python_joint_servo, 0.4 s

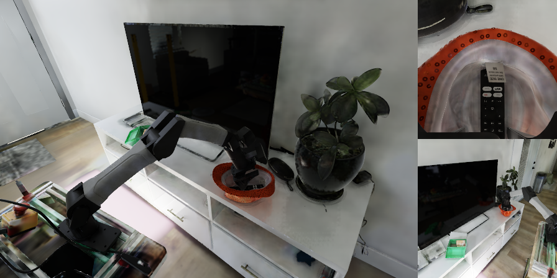R joints -37 158 127 -37 14 30, 434 -351 49, 13 -41 -90, -94 -34 2, 58. Camera -215 -507 711, 77 34 -55, 36 -93 -7
arm.servo_j([-0.644, 2.765, 2.211, -0.646, 0.244, 0.526])
arm.gripper.move(0.058)

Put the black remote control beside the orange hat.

arm.servo_j([-0.667, 2.858, 2.312, -0.653, 0.227, 0.492])
